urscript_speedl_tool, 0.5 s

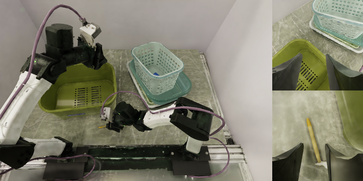R -113 813 274, -83 55 8, 5 -8 100, 41. L -130 485 452, 56 42 71, 79 -1 -62, 45. Camera 853, 3 86 51, 100 -4 0

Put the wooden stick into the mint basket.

speedl(in_tool([-0.008, 0.000, 0.005, 0.00, 0.00, 0.00]), a=5) # right
rq_move(255) # right
speedl(in_tool([0.000, 0.000, 0.000, 0.00, 0.00, 0.00]), a=5) # left
rq_move(131) # left
